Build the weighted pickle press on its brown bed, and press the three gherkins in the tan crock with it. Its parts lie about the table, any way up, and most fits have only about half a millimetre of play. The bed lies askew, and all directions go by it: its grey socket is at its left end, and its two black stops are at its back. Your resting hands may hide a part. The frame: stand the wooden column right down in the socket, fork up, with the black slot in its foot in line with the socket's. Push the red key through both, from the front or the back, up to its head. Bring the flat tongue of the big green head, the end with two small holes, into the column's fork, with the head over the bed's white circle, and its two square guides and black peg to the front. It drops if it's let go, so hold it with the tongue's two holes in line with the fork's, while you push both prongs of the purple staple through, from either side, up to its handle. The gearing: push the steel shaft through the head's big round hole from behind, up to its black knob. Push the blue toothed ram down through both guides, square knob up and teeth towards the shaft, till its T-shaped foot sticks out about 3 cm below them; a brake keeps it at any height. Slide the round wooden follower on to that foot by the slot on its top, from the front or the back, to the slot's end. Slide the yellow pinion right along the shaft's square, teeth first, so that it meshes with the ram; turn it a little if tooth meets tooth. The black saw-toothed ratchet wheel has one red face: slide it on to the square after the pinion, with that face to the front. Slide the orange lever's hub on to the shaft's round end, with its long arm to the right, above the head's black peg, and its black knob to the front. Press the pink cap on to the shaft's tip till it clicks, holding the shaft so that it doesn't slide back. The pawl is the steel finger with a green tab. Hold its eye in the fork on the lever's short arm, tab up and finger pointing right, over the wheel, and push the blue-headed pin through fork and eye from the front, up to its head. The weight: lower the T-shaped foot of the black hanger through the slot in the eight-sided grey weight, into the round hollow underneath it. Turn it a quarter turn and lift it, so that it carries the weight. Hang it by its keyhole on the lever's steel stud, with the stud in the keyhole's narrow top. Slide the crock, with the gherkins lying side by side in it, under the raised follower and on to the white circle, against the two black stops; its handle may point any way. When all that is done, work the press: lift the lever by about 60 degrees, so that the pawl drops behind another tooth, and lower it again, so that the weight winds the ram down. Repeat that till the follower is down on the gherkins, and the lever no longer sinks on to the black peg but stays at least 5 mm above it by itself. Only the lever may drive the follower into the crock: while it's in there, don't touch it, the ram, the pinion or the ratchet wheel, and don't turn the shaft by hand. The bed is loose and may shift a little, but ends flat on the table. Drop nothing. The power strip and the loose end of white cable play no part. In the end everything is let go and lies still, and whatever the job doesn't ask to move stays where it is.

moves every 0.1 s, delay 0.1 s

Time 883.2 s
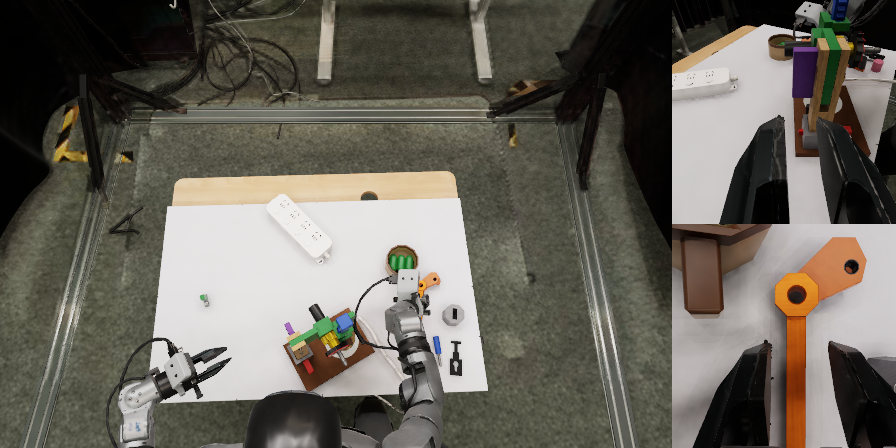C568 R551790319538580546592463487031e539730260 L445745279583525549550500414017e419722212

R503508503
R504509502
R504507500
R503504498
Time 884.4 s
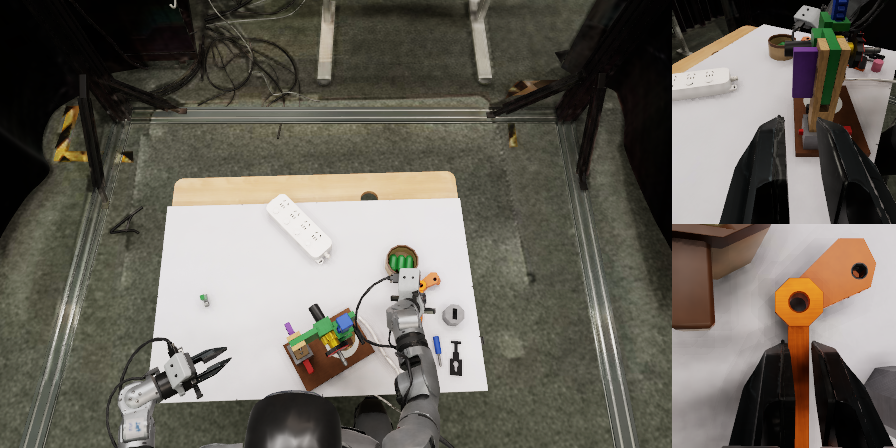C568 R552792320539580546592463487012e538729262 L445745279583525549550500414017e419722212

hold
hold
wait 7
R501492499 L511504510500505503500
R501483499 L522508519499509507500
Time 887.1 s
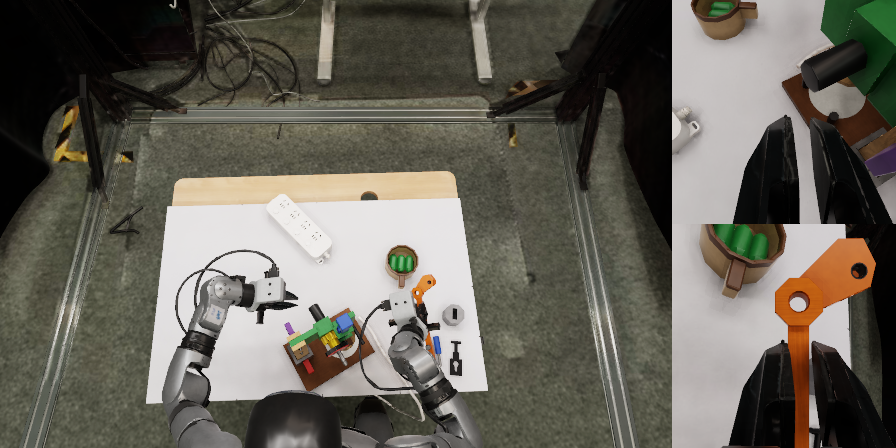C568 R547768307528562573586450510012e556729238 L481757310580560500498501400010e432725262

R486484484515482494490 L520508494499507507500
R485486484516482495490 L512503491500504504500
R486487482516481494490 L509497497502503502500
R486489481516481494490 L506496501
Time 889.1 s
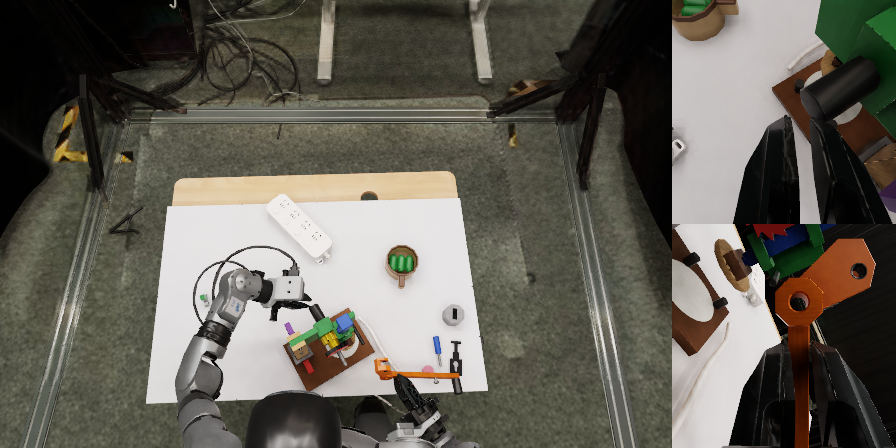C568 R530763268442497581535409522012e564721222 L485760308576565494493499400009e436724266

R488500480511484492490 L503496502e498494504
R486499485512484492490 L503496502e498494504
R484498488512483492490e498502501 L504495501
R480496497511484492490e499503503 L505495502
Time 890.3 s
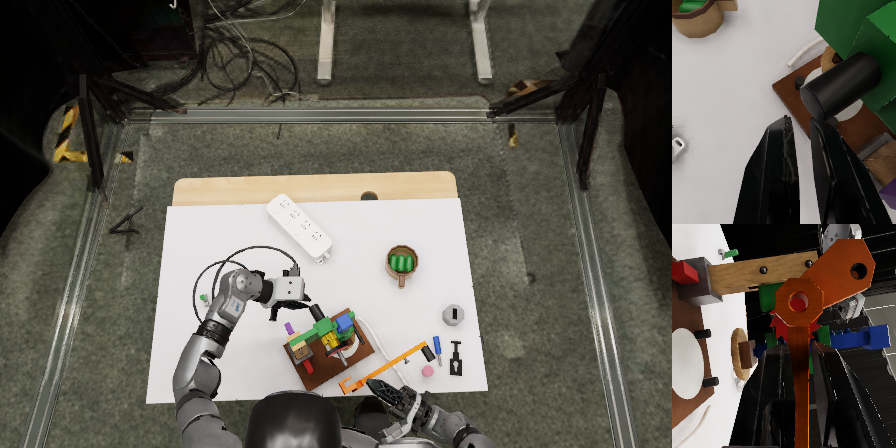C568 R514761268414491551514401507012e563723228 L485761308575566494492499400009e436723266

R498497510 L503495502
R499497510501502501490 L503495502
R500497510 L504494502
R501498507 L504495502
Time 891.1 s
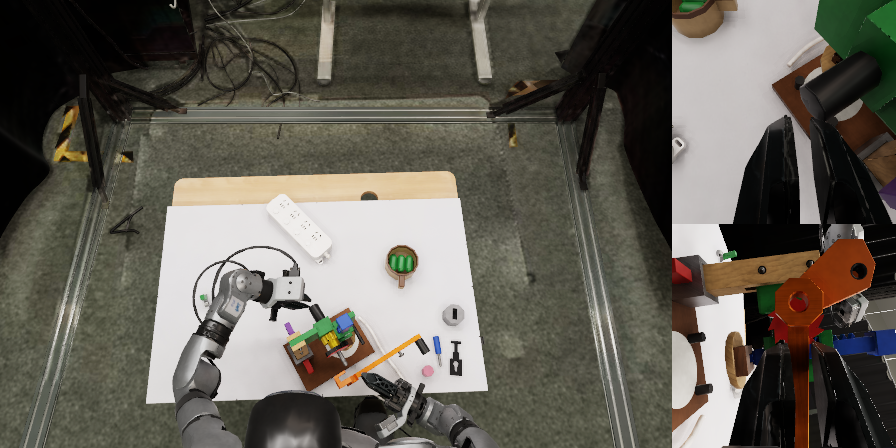C568 R512761270413491549514401506012e562724230 L485761308575566494492499400009e436723266

R504498503500503501490 L503495502
R504498503500503501490 L504494502
R504498503500503501490 L504495502
R504498503500503501490 L504495502
R504498503500503501490 L503495502
R504499502 L503495502
R503499502 L503495502
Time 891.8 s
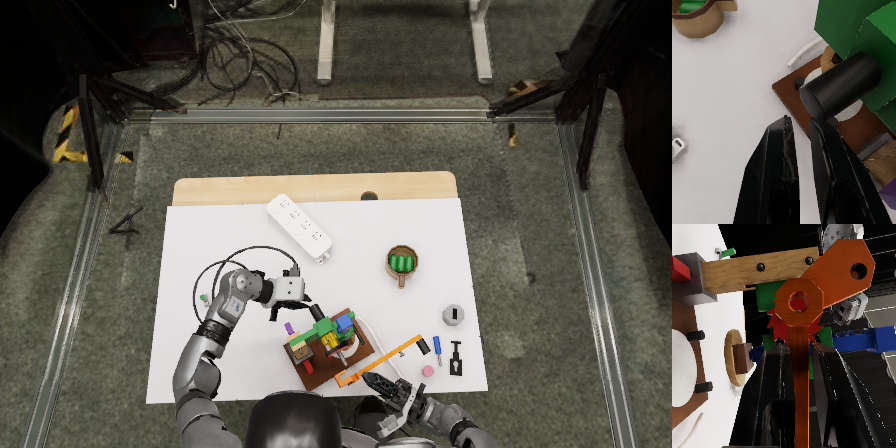C568 R513761271414490551515401506012e562724230 L485761307575566494492499400009e436723266

R502500501 L503495502
L503495502
L503495502
L502497501
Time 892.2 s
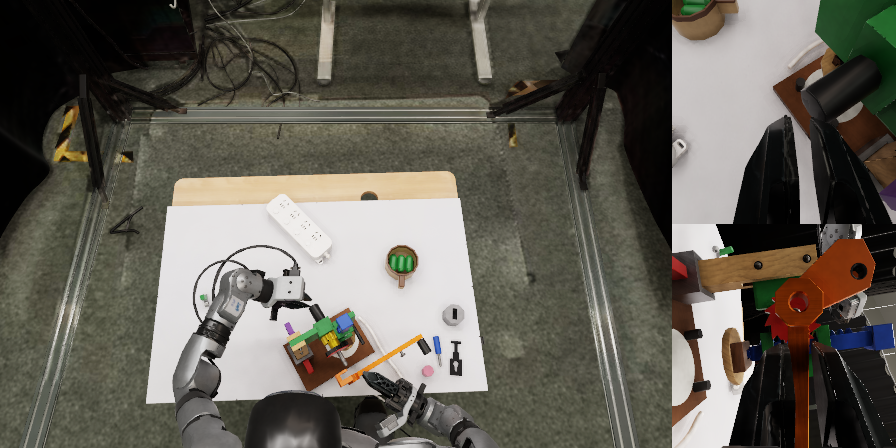C568 R513761271414490551515401506012e562724230 L485760308575566494492500400009e436723266

L502498501
hold
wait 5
R498500503 L501500498
R497499505 L501501497
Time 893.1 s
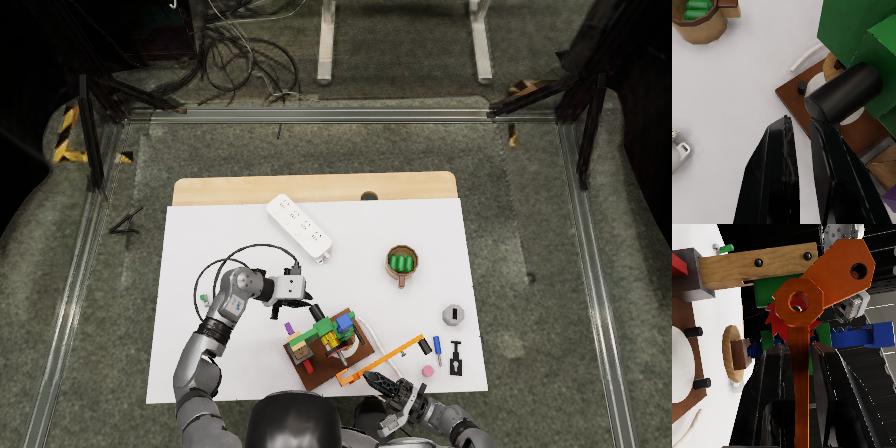C568 R513761271415490551515401505012e562724230 L486759308575565494492500400009e436722266

R497500505 L501501497
R496499506 L500501497
R495499507 L500501498
R496499506 L500501498
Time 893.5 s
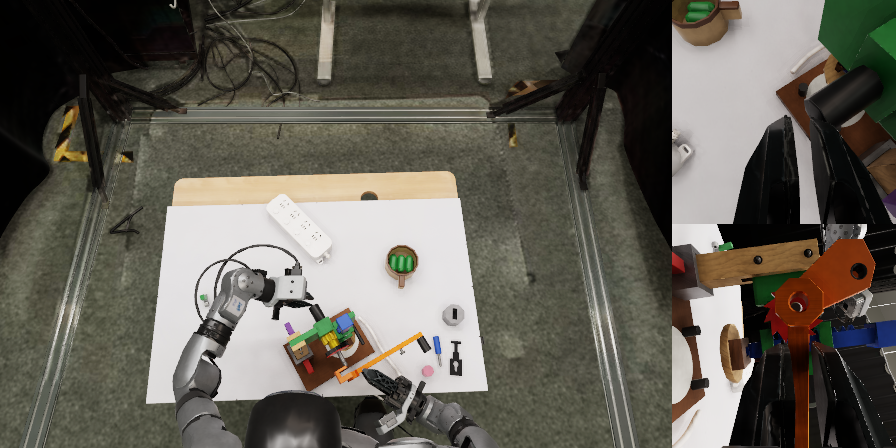C568 R512761273415490552515401505012e562725231 L486759308576565495492501400009e436723266

R496499506499499499490 L499502498
R496499507 L499502498
R496498506 L500501498
R497498504 L500501498
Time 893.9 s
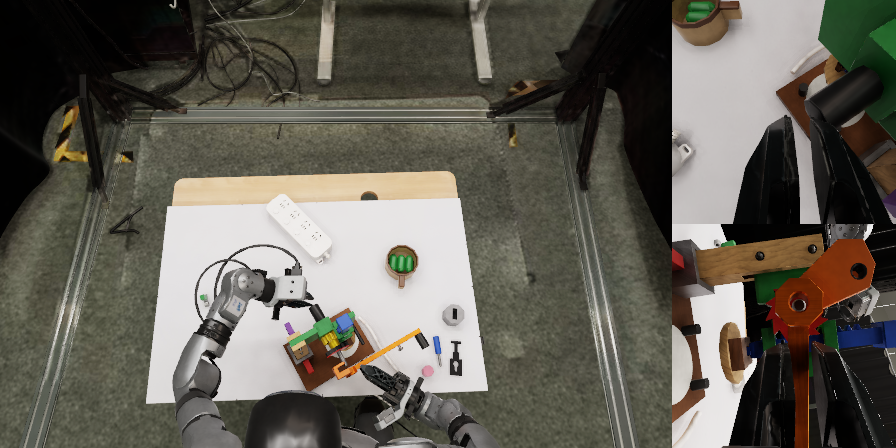C568 R512761275415492552513401507012e562725231 L486759308576565495492501400009e436723266

R498498502 L499502498
R498498501 L499501498
R498498501 L499501498
R498498501 L499502498
R498498501 L499502498
R498498501 L499502498
R498498501 L499501498
R498499501 L499502498
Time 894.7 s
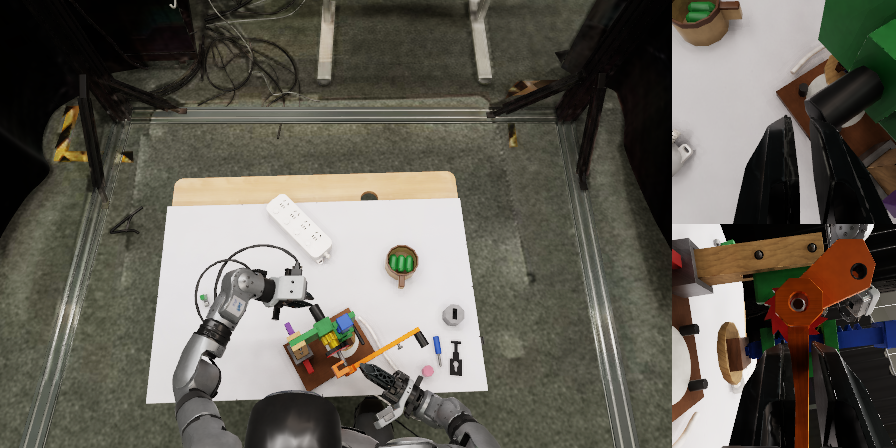C568 R511761275415492551514401507012e562725232 L486759308576565495492501400009e436723266

L500501498
hold
hold
hold
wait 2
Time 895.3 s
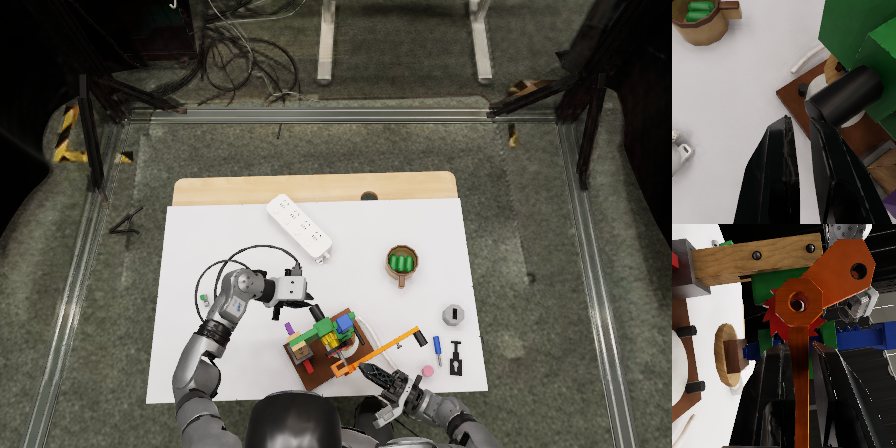C568 R511760275414491551514401506012e561725232 L486759308576565495492501400009e436723266

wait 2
R500500501
R499500503
R498500504
R498500504
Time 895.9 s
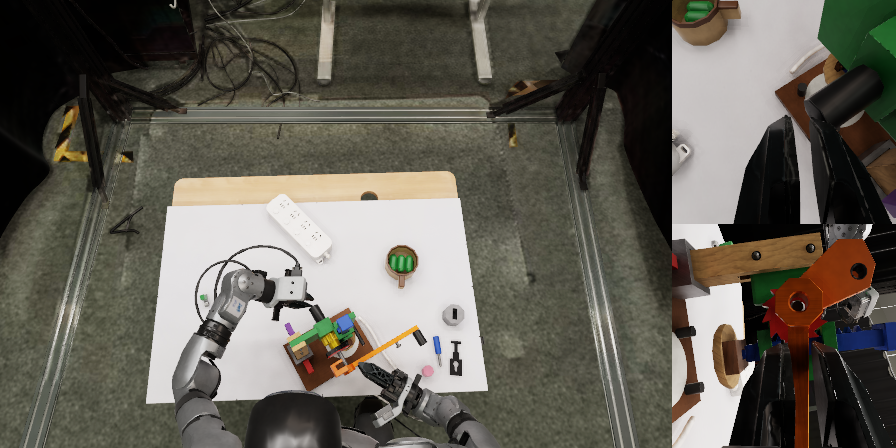C568 R510760276414491551514401506012e561725232 L486759308576565495492501400009e435723266

R498500505
R497500507
R497500507
R497500507
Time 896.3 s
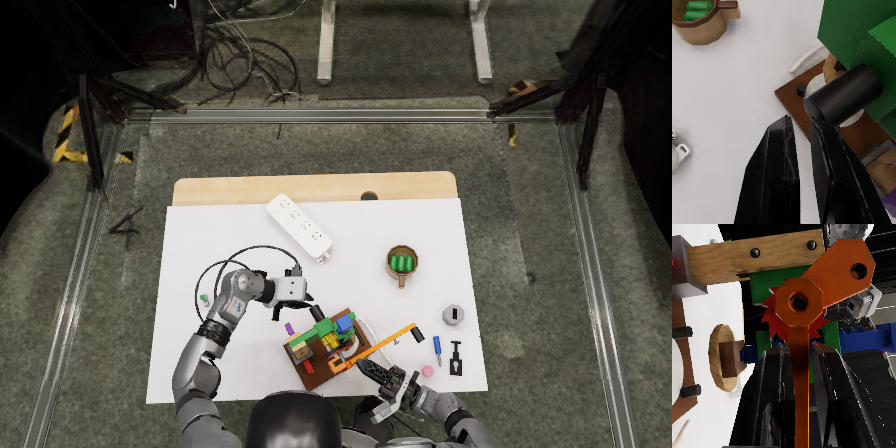C568 R509760278414491551514401506012e561726233 L486760308576565495492501400009e435723266

R497500507
R497500508
R497500507
R497500508
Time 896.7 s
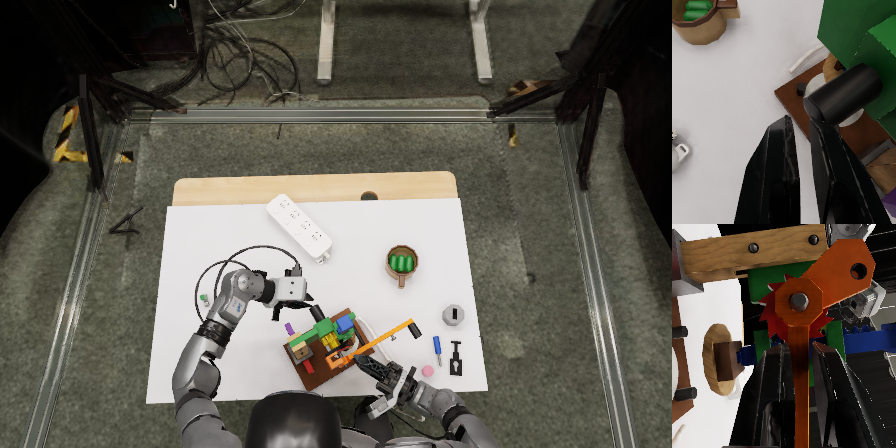C568 R508760280414491551514401506012e560726235 L486760308575565495492501400009e435723266

R497500507
R497500507
R497500508
R497500508
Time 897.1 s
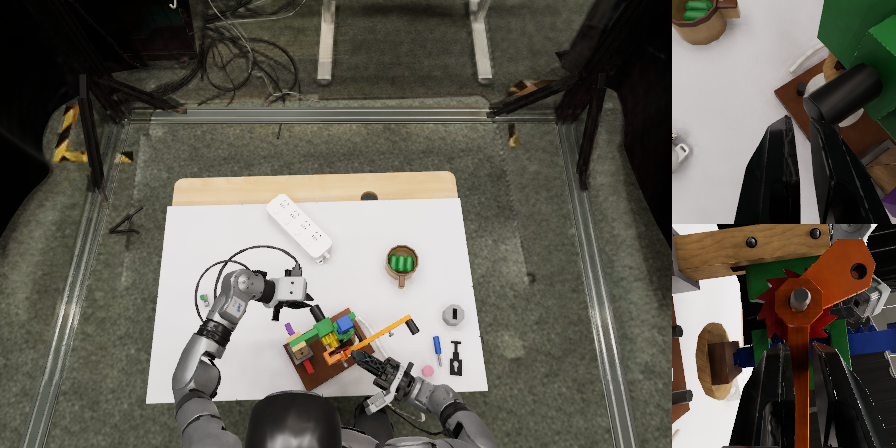C568 R507760282414491551514401506012e559727236 L486760308575565495492501400009e435723266

R499500505
R500500502
R500500502
R500500502
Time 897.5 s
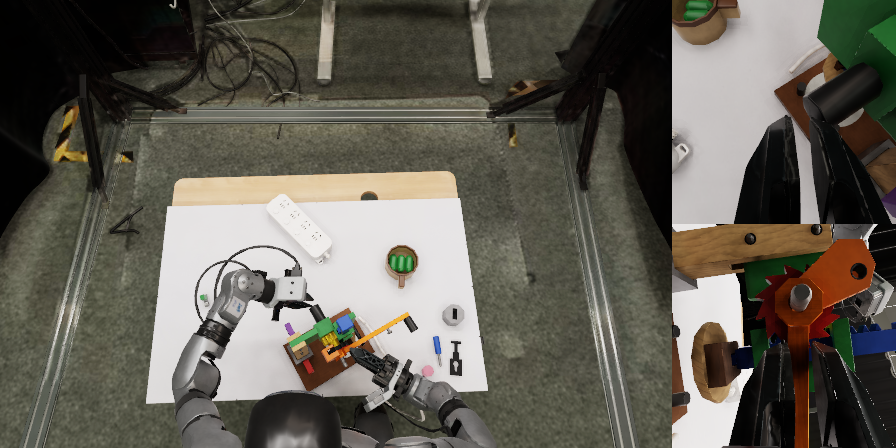C568 R506760283414491551514401507012e558728237 L486760308575565495492501400009e435723266

hold
R500500502
R500500502
R500500502
hold
R500500500
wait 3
R499501500497500506514
R499503500493499512505
R500503499494499511500
R502504497495499505500
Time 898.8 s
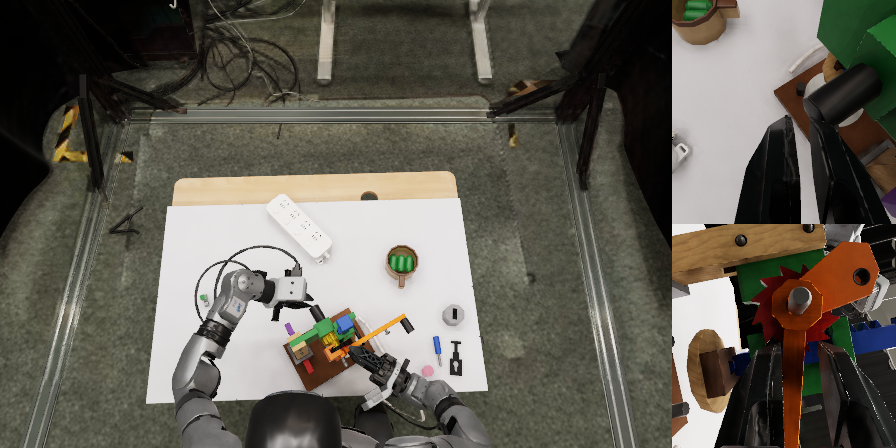C568 R505760284415485551523403511017e557729238 L486760308575565495492501400009e435723266

R502502497
R501501498
R501501498
R501501498
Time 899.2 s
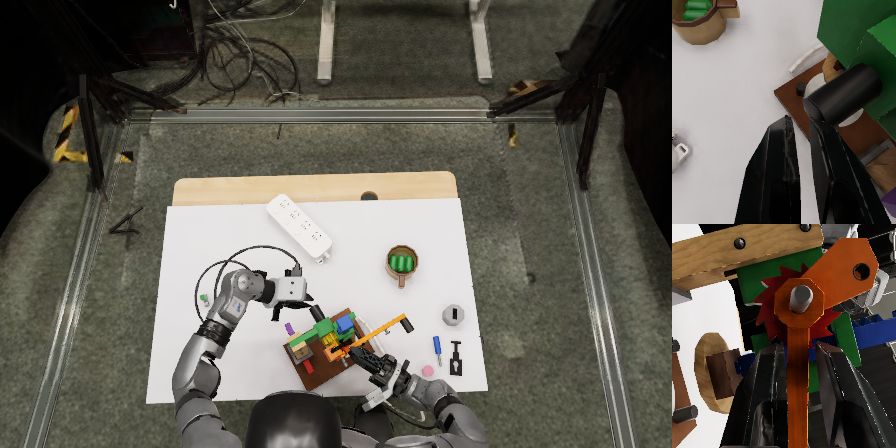C568 R506761283415485551524404512017e556729239 L486760308575565495492501400009e435723266

R501501498
R501501498
R501501498
R501501498
R501501498
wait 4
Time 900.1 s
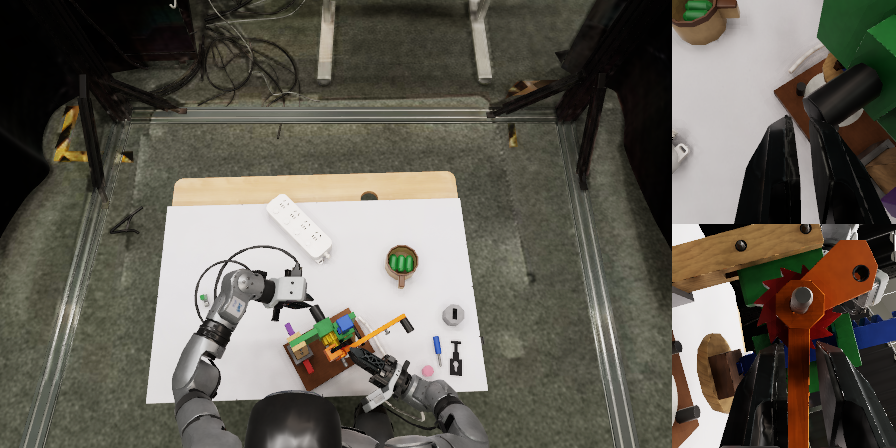C568 R506761283415485551524404513017e556729239 L486760308575565495492501400009e435723266

R500501500500500500520
R500500500500500500520
R509502494500500500512
R518503488
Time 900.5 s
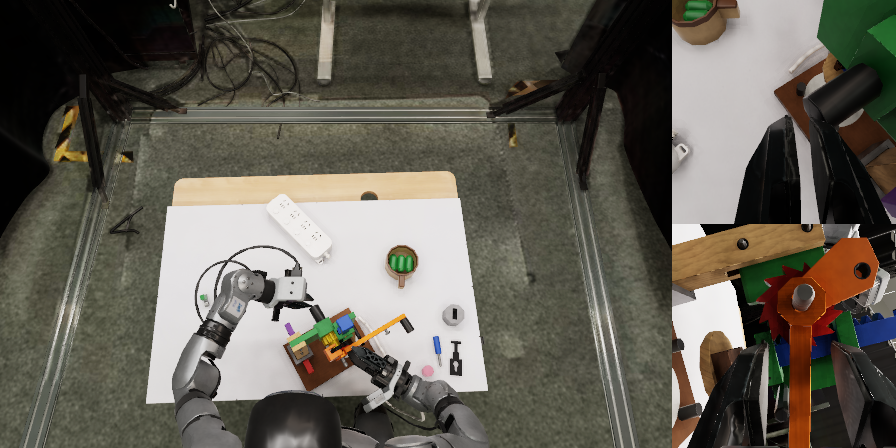C568 R507761283416485551525404513036e557729238 L486760308575565495492501400009e435723266

R525508485498501493500
R526512484495501485500
R521510489493501481500
R515506497494502481500
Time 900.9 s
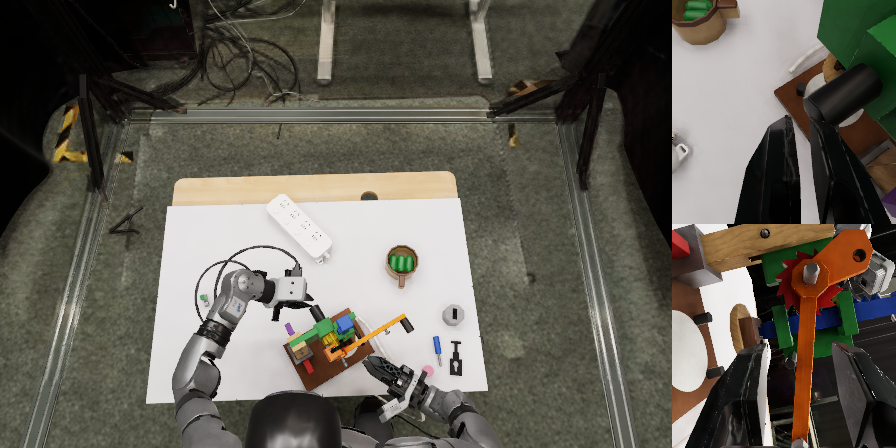C568 R517765277415501553511402518036e562724235 L486760308575565495492501400009e435723266

R512505501494503481500
R512506501494503481500
R512505502494503480500
R512506501494503480500
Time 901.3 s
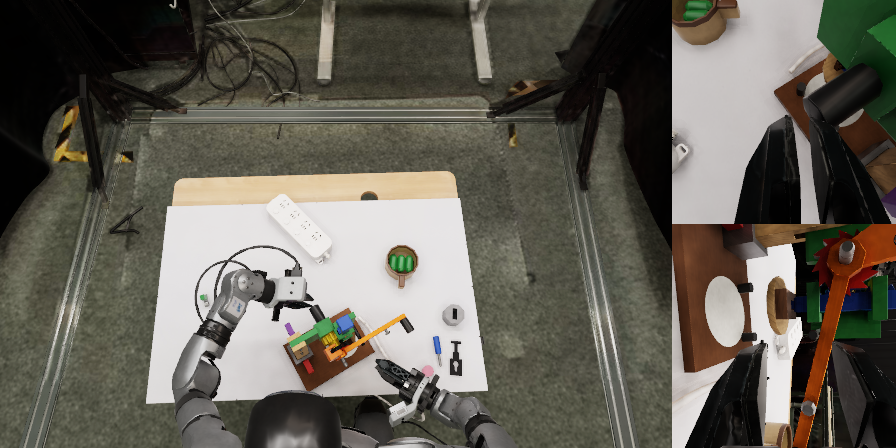C568 R522768276420526554487405527036e567717230 L486760308575565495492501400009e435723266

R513505501494503480507
R513506501494503480507
R514506502494503480508
R514506502494503480500
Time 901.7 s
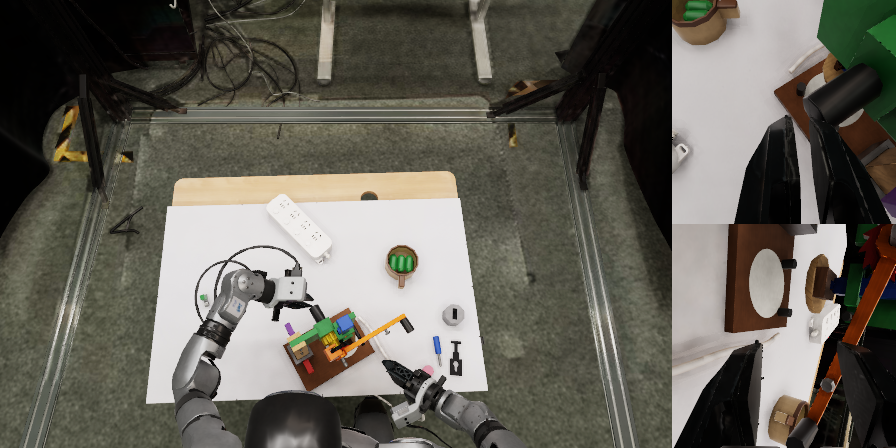C568 R527771275431549553465413535043e570710228 L486760308575565495492501400009e435723266

R515506501494503480505
R515506500494503480500
R516506501494503479500
R516506501494503479500
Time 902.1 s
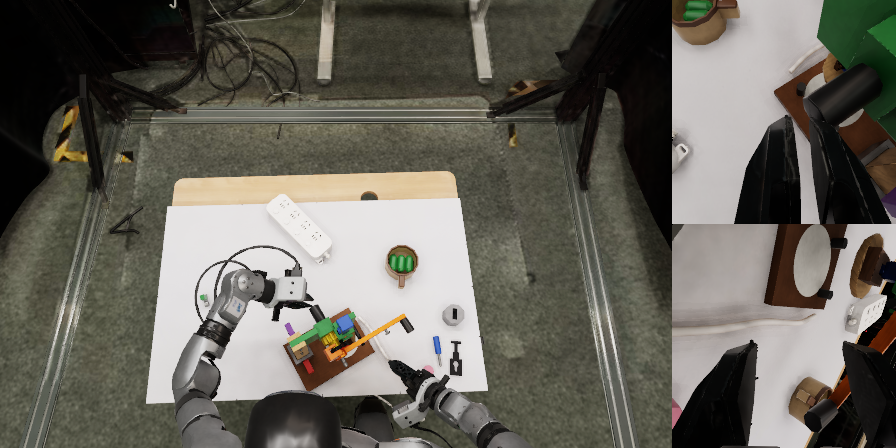C568 R532774274447569550447427544048e572705227 L486760308575565495492501400009e435723266

R516506500494503479500
R516506500493503479500
R517506500493503478500
R517506500494502478500
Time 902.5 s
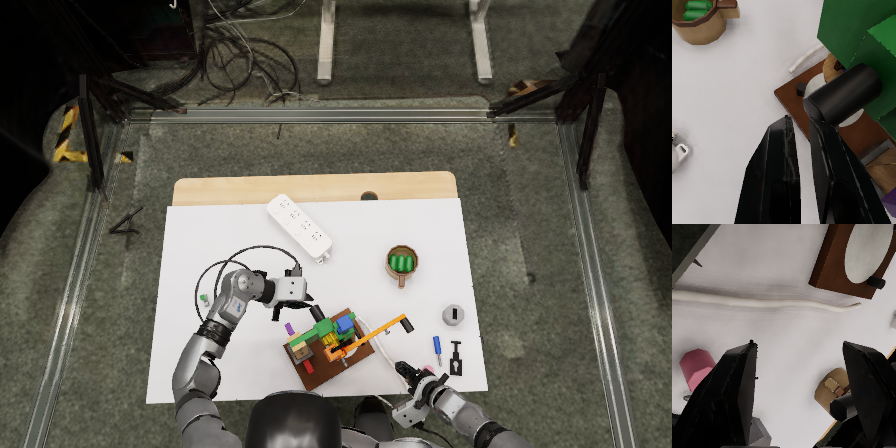C568 R538777273468584544434447553048e572704228 L486760308575565495492501400009e435723266

R517506499494502478500
R516506498494501479500
R516505498494502479500
R517506498494502478500
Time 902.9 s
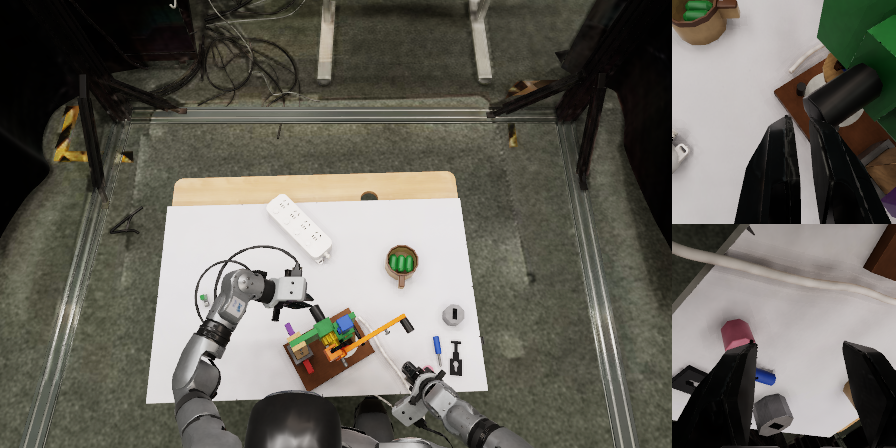C568 R544779273491593537424470558048e571706229 L486760308575565495492501400009e435723266

R517506498493502478500
R518506499493501478500
R513504499496501485500
R511506500498500490500
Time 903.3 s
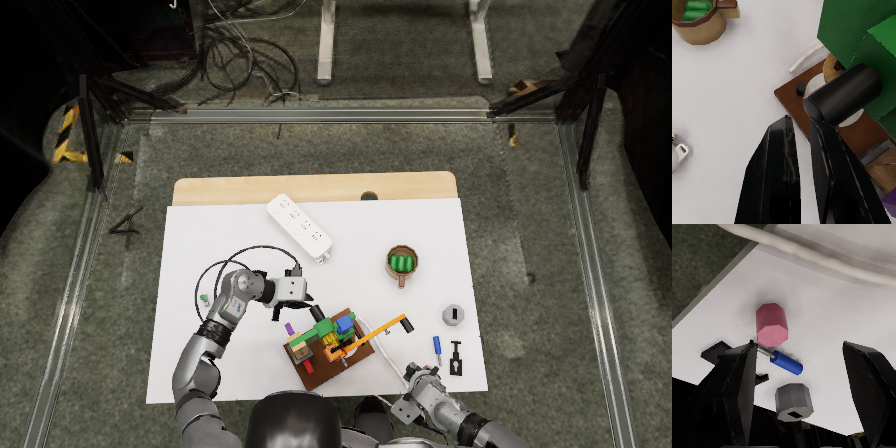C568 R548782272512595529421491561048e570711231 L486760308575565495492501400009e435723266

R509506502500500493500
R508507504500500494500
R507507504500500495500
R507506505500500495500
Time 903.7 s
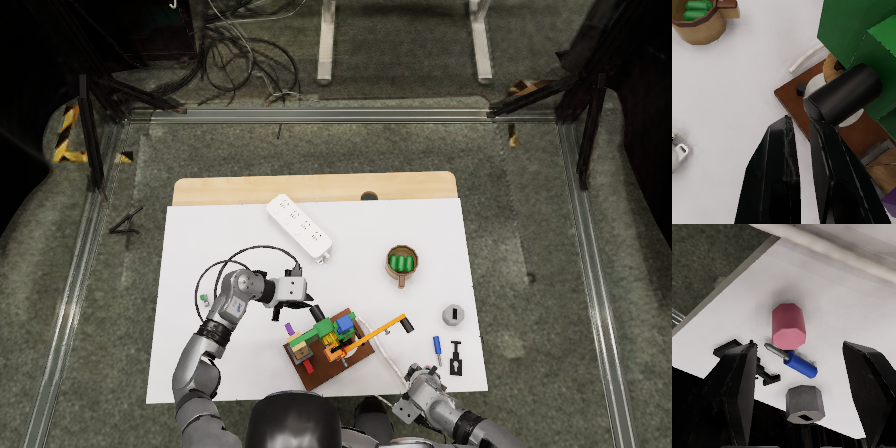C568 R550784272518595527422497562048e569713232 L486760308575565495492501400009e435723266

R506506505501499496500
R506506504501499496500
R505503504501499497500
R503501504
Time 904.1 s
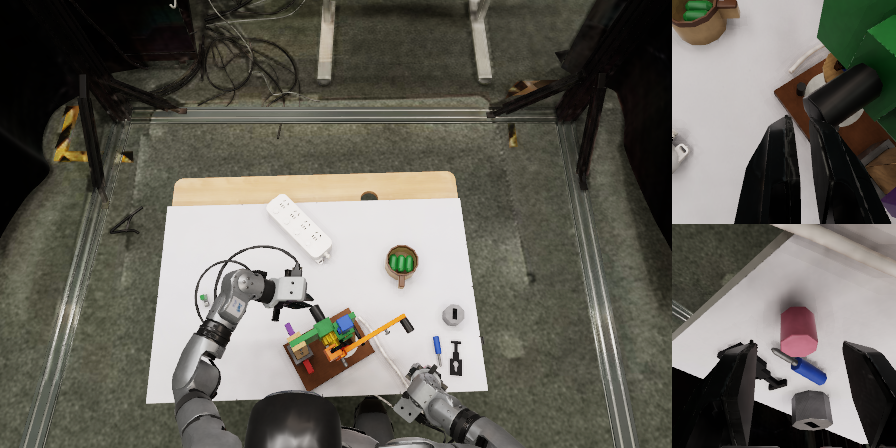C568 R552787272521594526422500562048e568715233 L486760308575565495492501400009e435723266

R502499504
R501498503
R500498504
R500498504
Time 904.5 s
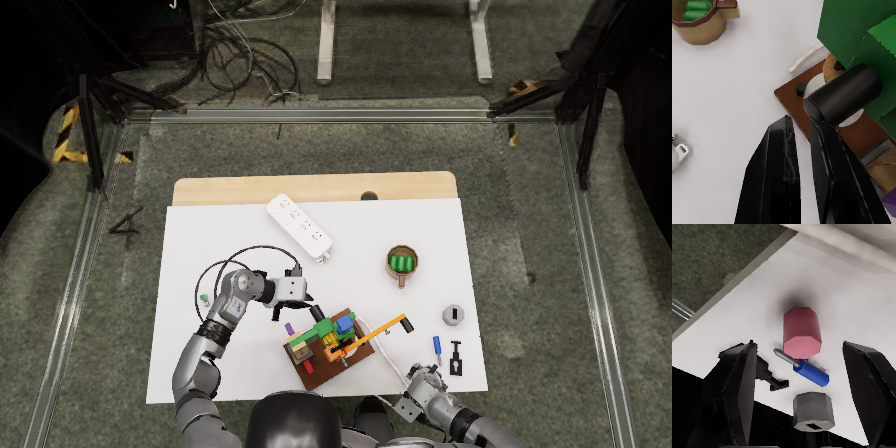C568 R552787272522594526422501562048e568715233 L486760308575565495492501400009e435723266

R500498504
R500498504
R500498504
R500498504
R500498503
R500499502
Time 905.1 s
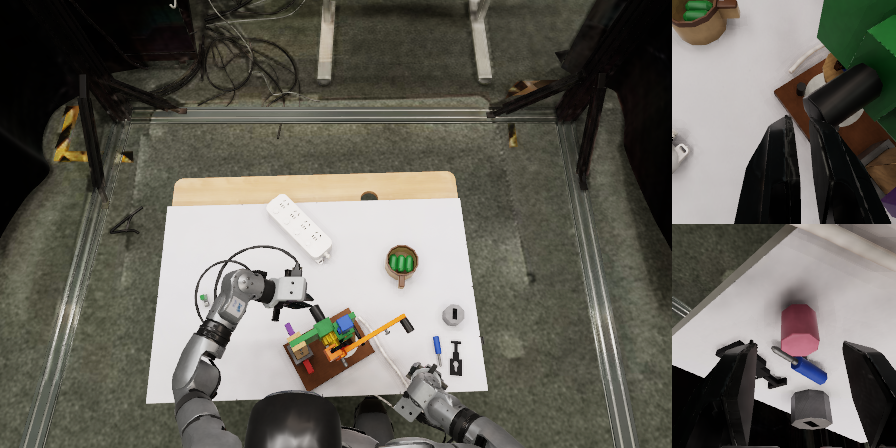C568 R552787273522594527421501562048e568715233 L486760308575565495492501400009e435723266

R500499502
R500499502
hold
R500499502
R500499502
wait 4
R500502501500499499500
R501505502500498499500
R502507501
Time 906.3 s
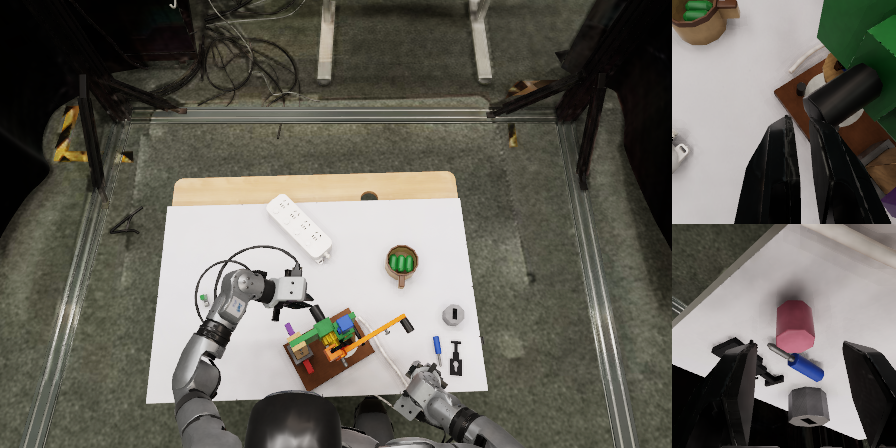C568 R552787274522593529421500561048e568716233 L486760308575565495492501400009e435723266

R504509498
R503510499
R504510499
R504510499
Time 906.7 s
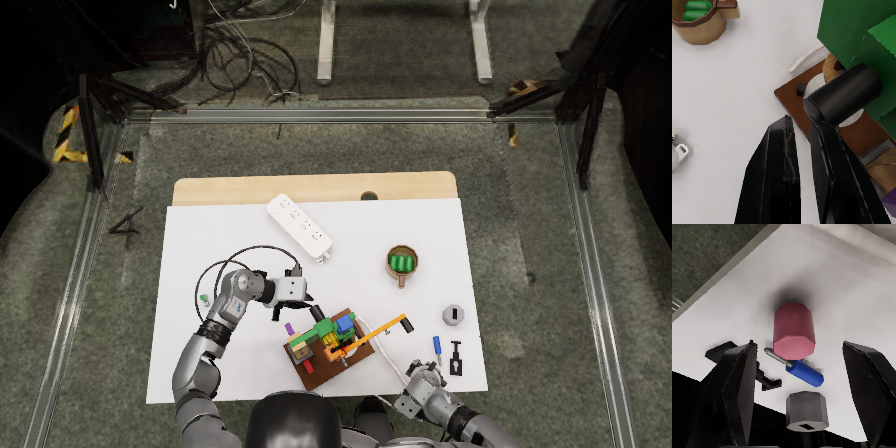C568 R552789275522593529420500560048e567717234 L486760308575565495492501400009e435723266

R503507498
R503507499
R503508500
R503510500
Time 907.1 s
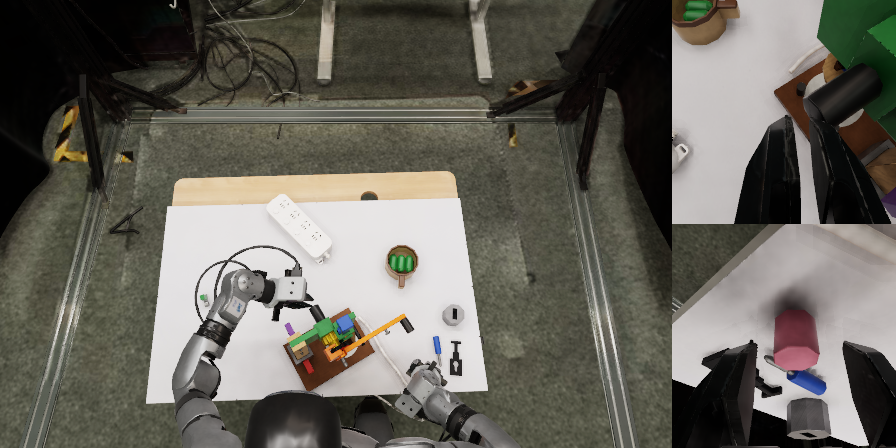C568 R553791275522593529420500560048e566718234 L486760308575565495492501400009e435723266

R504510499
R504507498
R503504498
R501502498
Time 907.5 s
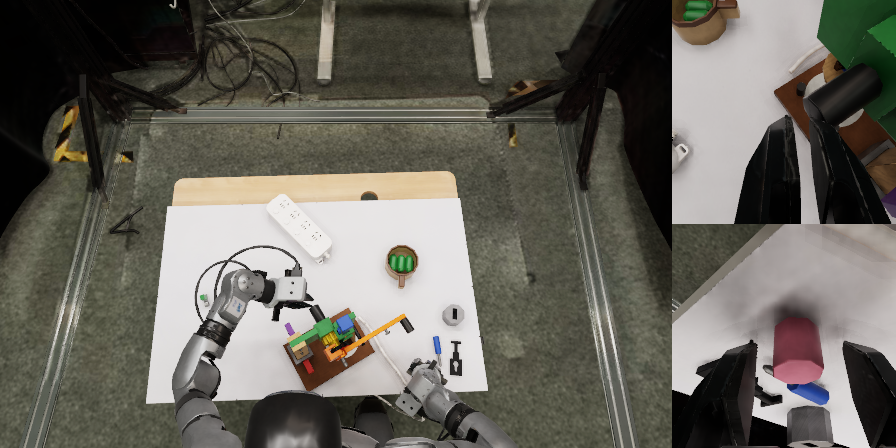C568 R554794276522593528420501560048e565720235 L486760308575565495492501400009e435723266

R501502498499499500460
R501502497499499500460
R501502497499499500465
R502501497499500499477
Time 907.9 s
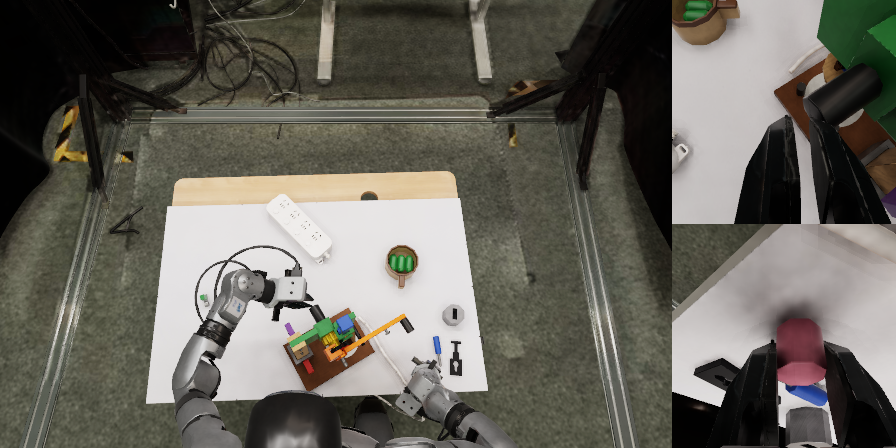C568 R553794276522593529420500560024e566719235 L486760308575565495492501400009e435723266

R502501497499500499477
R502501497499500499477
R501501498
R501502497
R501502497
R501501498
R502501497
R502501497
R501501497
R502502497
R501501497
R502501497
R502502497
R502501497
R502501497
R502501497
R502501497
R502502497
R502502497
R502501497
R502501497
R502501497
R502501497
R501501497
R501501498
R501501498
R500501498
R500489499499500501490
R499476500498501502490
R492472504495505508490
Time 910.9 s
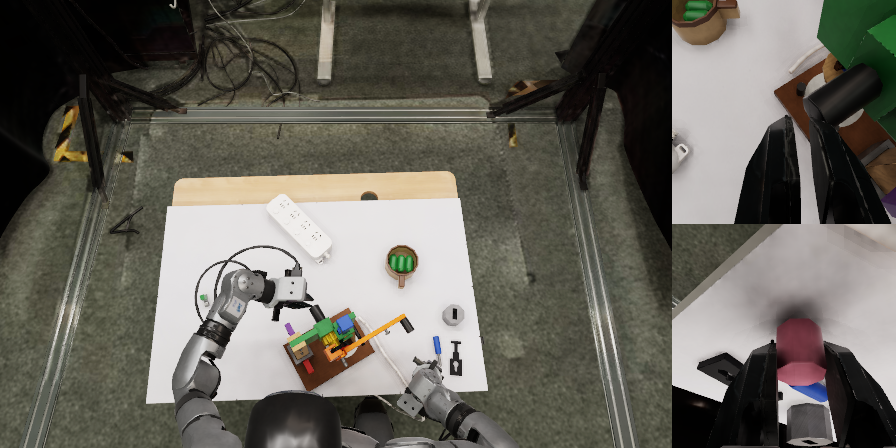C568 R555790276523593528419502559024e567718235 L486760308575565495492501400009e435723266

R484476509492509514490
R482482509489512518490
R483485508488512519490
R484488506488513519490
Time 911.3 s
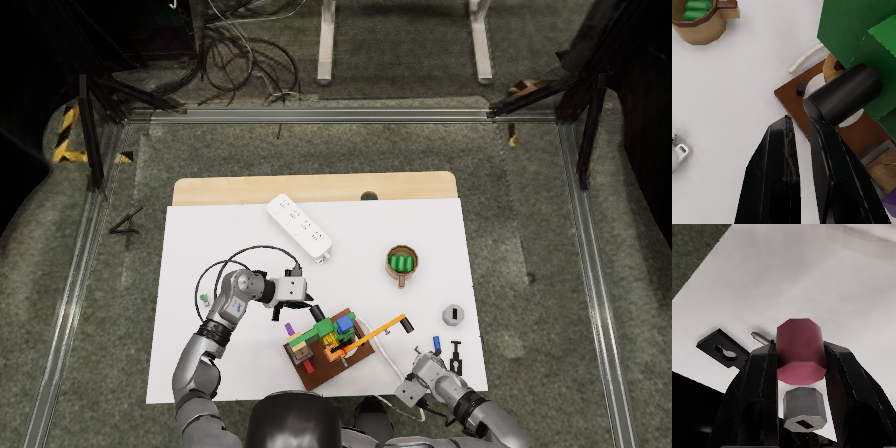C568 R550783279510598516426496568024e568713239 L486760308575565495492501400009e435723266

R486488506488513518490
R486488507489514518490
R485488507489514518490
R485488507490514518490
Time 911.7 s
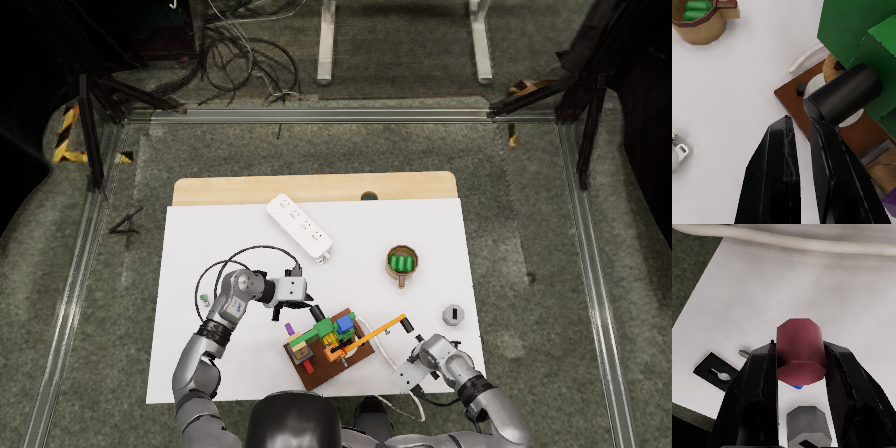C568 R546780280493600501439494579024e568712242 L486760308575565495492501400009e435723266

R484487507491514518490
R484487507491514518490
R484486508491515518490
R484487508491515518490
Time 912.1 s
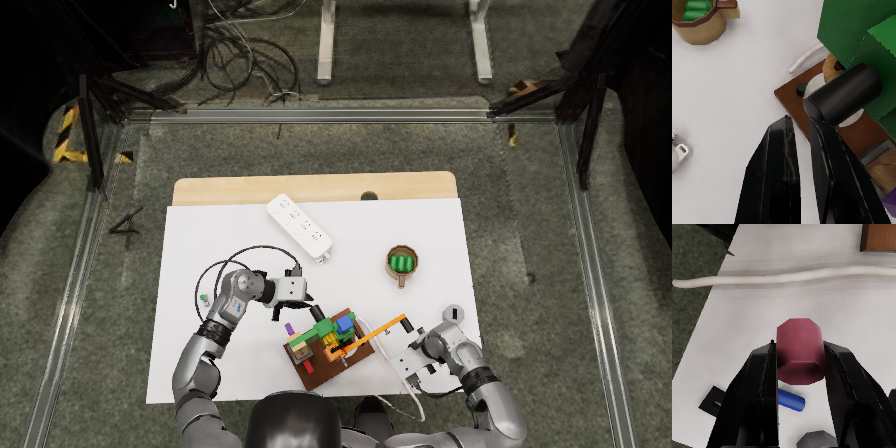C568 R541777281474596491453495588024e567713245 L486760308575565495492501400009e435723266

R485486508492516518490
R484486507492516518490
R485486508493516518490
R484486507493516518490
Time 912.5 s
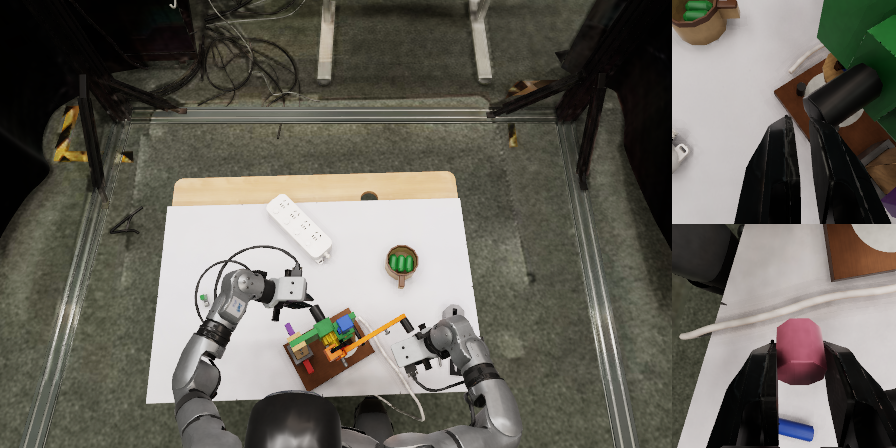C568 R536774281455588486469499595024e566715245 L486760308575565495492501400009e435723266

R485486507493517518490
R485487505492517517490
R485487505492518517490
R486487505493518517490
